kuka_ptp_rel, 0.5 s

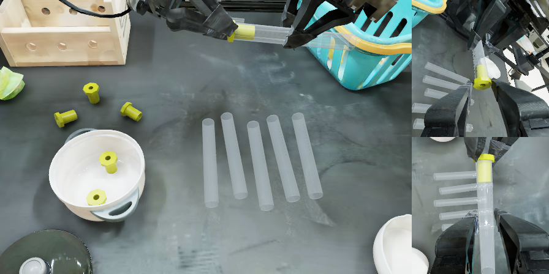R joints -18 -14 28 12 48 -24, 78 -100 185, -1 48 -88, 100 2 0, 18. L joints 25 5 31 -106 39 78, 78 -26 190, -27 -91 -30, -71 -3 70, 22. Camera -266 1 426, 62 -2 -78, 0 -100 2

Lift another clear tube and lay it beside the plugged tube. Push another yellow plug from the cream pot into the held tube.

R: PTP_REL {A1 -0.22, A2 -0.04, A3 0.17, A4 0.22, A5 -0.19, A6 -0.33}
R: GRIP(0.0)
L: PTP_REL {A1 -0.09, A2 -0.01, A3 -0.03, A4 -0.19, A5 0.04, A6 0.48}
L: GRIP(46.3)
